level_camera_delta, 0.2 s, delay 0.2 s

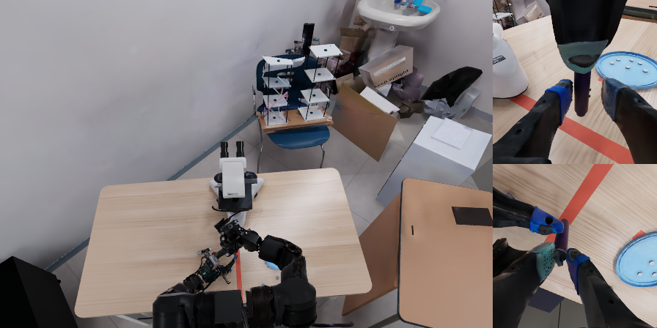R -76 1172 379, -1 100 0, 79 1 61, 13. L -77 1204 373, 80 -1 60, 60 0 -80, 25. Camera 1285, -2 83 56, 100 2 0

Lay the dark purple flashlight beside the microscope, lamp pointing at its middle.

R508500504503498501487 L457507482487495506502
